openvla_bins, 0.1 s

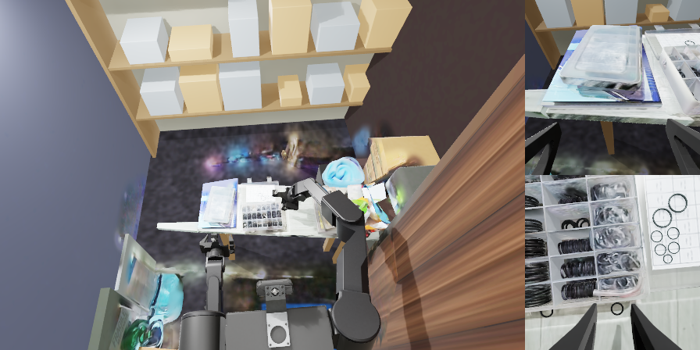R 100 148 1440, -41 47 78, 6 -84 54, 31. L -197 280 1350, -4 -56 83, 100 -5 1, 99. Camera 1335, -3 -55 -83

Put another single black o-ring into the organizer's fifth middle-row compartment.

133 127 128 126 131 127 78 128 128 128 128 128 128 252
